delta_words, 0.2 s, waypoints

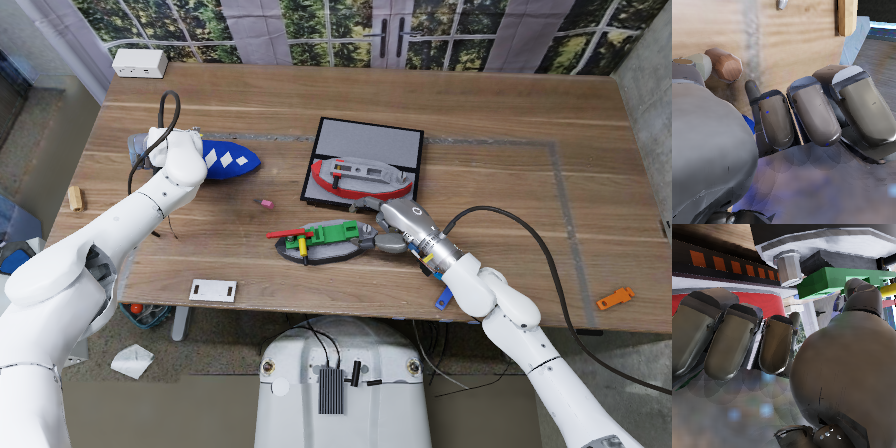R 34 769 352, -72 69 11, -1 15 -99, 56, tips -74 -132 229, -74 -202 229, -31 -144 132, -12 -150 119, 3 -158 114. L -436 820 505, -32 87 -38, -77 0 63, 37, tips -70 142 222, -69 190 223, -29 146 128, -12 151 120, 5 160 111. Camera 855, -1 91 42, 100 2 0

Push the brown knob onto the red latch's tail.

R left 7 down 11 near 1 tipaway 0 close 10t501497500i502503500r500500500 L left 1 down 12 near 5 tipaway 0 close 4t501502500i501498500r500500500
